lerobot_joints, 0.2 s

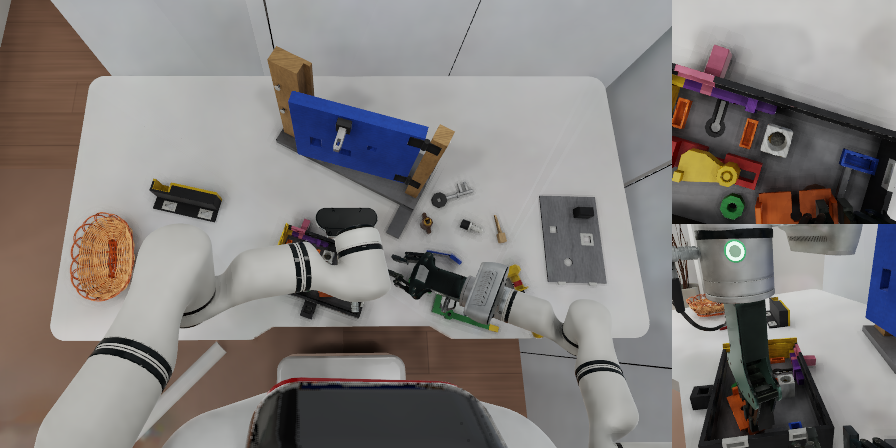R joints -4 111 -95 -56 -75 -66 59, 274 -109 59, 39 82 -42, 90 -44 0, 25. L joints -73 -123 143 61 122 75 -259, 240 -18 30, 0 0 -100, 0 -100 0, 11. Camera 147 19 872, 25 -1 -97, -2 -100 1
{"right_j1.pos": -3.8, "right_j2.pos": 111.1, "right_j3.pos": -95.3, "right_j4.pos": -55.8, "right_j5.pos": -75.4, "right_j6.pos": -66.5, "right_j7.pos": 58.8, "right_grip.pos": 41, "left_j1.pos": -72.6, "left_j2.pos": -123.2, "left_j3.pos": 143.3, "left_j4.pos": 61.0, "left_j5.pos": 122.0, "left_j6.pos": 75.3, "left_j7.pos": -258.9, "left_grip.pos": 19}

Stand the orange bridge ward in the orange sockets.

{"right_j1.pos": -3.8, "right_j2.pos": 111.1, "right_j3.pos": -95.3, "right_j4.pos": -55.8, "right_j5.pos": -75.4, "right_j6.pos": -66.5, "right_j7.pos": 58.8, "right_grip.pos": 42, "left_j1.pos": -72.8, "left_j2.pos": -123.4, "left_j3.pos": 143.2, "left_j4.pos": 60.6, "left_j5.pos": 122.0, "left_j6.pos": 75.3, "left_j7.pos": -258.8, "left_grip.pos": 0}
